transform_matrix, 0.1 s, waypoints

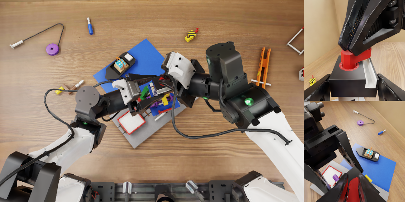R 284 -5 283, 37 77 -52, 92 -40 7, 13. L 280 15 238, 33 -94 3, -94 -33 -8, 52. Camera 29 21 890, 31 1 -95, -1 -100 -1
right matrix: 0.156 0.916 0.369 0.284 0.504 -0.395 0.768 -0.005 0.850 0.066 -0.523 0.283; gripper: 0.013
left matrix: -0.086 -0.940 0.329 0.280 -0.001 -0.330 -0.944 0.015 0.996 -0.081 0.027 0.238; gripper: 0.052

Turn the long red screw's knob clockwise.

right matrix: 0.174 0.929 0.327 0.274 0.489 -0.370 0.790 0.019 0.855 0.023 -0.519 0.276; gripper: 0.011
left matrix: 0.013 -0.915 0.403 0.292 0.008 -0.403 -0.915 0.026 1.000 0.015 0.002 0.229; gripper: 0.046
